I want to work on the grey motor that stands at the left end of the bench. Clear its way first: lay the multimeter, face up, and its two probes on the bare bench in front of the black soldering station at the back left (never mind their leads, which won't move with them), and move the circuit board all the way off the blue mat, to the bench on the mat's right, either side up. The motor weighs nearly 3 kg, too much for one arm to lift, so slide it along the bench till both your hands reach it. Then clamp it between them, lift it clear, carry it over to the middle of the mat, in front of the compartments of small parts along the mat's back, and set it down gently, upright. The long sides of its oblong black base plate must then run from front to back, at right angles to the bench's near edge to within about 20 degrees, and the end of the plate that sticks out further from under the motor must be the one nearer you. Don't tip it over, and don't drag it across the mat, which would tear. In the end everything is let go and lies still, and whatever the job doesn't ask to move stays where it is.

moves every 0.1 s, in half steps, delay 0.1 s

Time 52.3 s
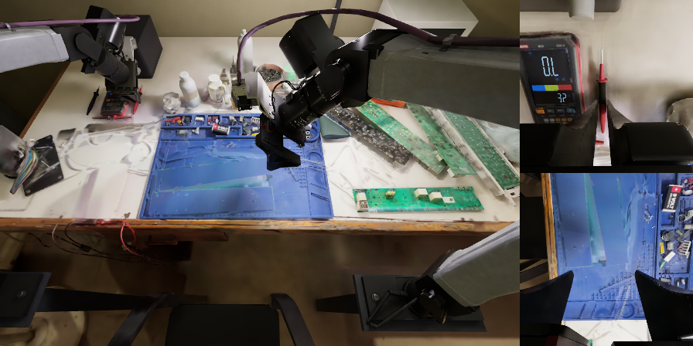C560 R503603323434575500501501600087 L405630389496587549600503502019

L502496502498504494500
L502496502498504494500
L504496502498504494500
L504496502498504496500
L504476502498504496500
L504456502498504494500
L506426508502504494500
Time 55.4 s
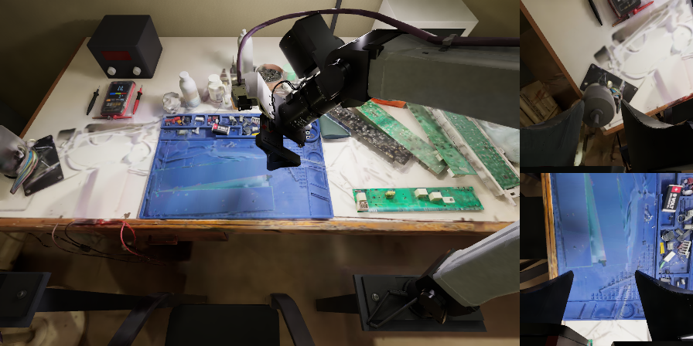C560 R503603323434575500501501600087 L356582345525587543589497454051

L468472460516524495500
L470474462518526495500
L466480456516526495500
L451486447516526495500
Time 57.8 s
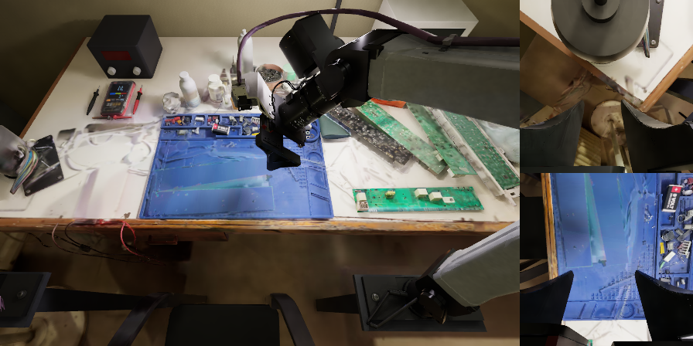C560 R503603323434575500501501600087 L327613317550580535561497421051

L525498525513502491500
L525494525511502491500
L527494525511500491500
L527494525511500491500
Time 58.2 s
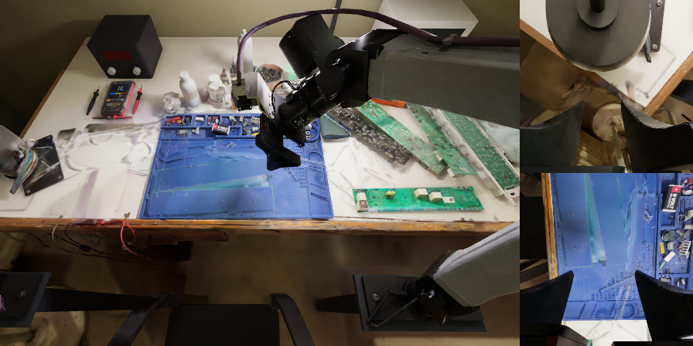C560 R503603323434575500501501600087 L329615319551578536560498420051

L525492521509498490500
L519488519509498490500
L515486515508498492500
L511486515508498492500
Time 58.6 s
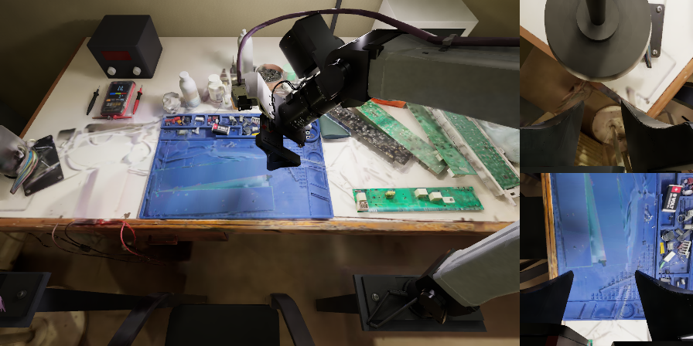C560 R503603323434575500501501600087 L331616320552578536560497420051

L511486515508500492500
L511486515508500494500
L511486515510500495500
L511486515510500495500
L511486515508500494500
L509486515510500495500
L509486517510500495500
L509486515510500495500
L509486515510500495500
L509486515510500495500
R488500499500500504500 L521488523510500493500
R478500501502500508500 L530490532513500489500
R456502500499500516500 L540492532513500487500
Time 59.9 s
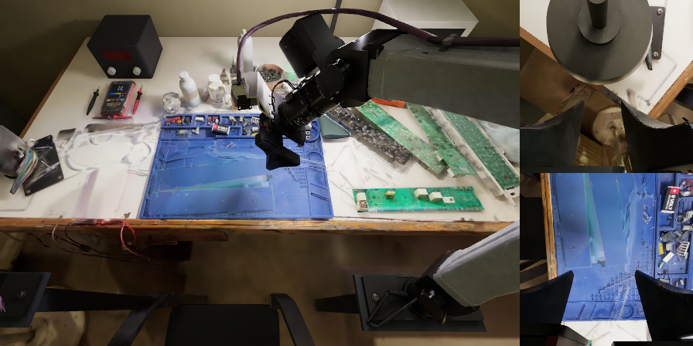C560 R503603324433574501501500600087 L332616321552577537560498420051

R440508493495500522500 L544492530511498485500
R429518484489500525500 L543488522509498482500
R425528480485500525500 L539482516507498482500
R449528477481500517500 L527480513507498486500
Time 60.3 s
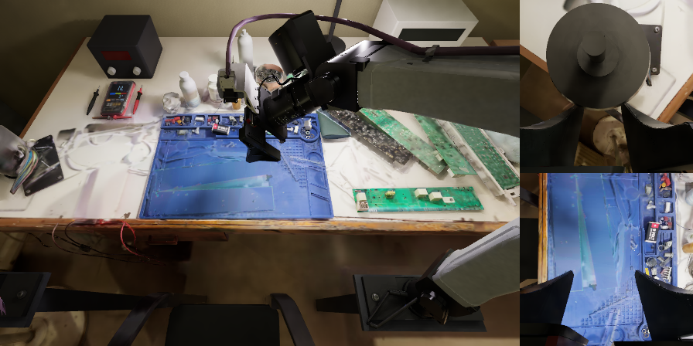C560 R491600327422563505500493600087 L337617324557573539559497419051

R449528477481500517500 L529480512507498486500
R437522483485502521500 L531480512507500484500
R451524481485500515500 L530482510507500486500
R451532477481500515500 L539480514509504484500
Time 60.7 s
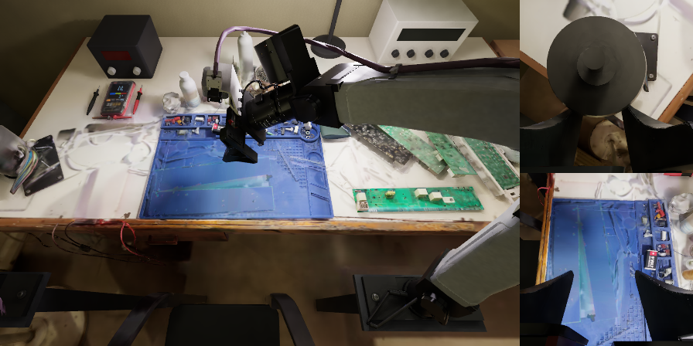C560 R480600327414551504500493600087 L339616325558571539560495420052

R441528487483502519500 L551480515511506481500
R451530483483500515500 L553478515511506481500
R449536479481500511500 L571478518511512479500
R439532485485500515500 L587476519511518477500
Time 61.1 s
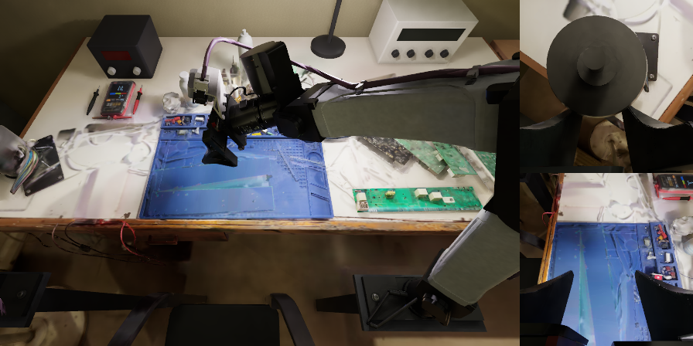C560 R469601326408539503501494600087 L339617325558571539559496420052

R447530487485502511500 L589476517511518477500
R443532489483502509500 L597474515511520473500
R434520498489502513500 L601472515513520473500
R430512504491504514500 L607470516513522473500
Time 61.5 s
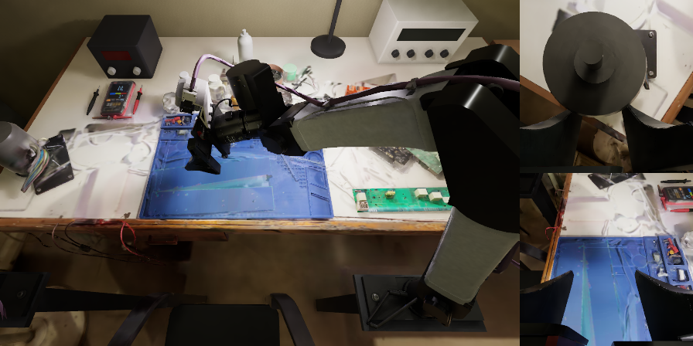C560 R459605324405531500499498600087 L346617326562570534552495415052

R438508505493504510500 L611468514514524471500
R445502509496506508500 L614464512514524469500
R447498513498506508500 L612464510514524469500
R447502513498506508500 L610464508514524469500
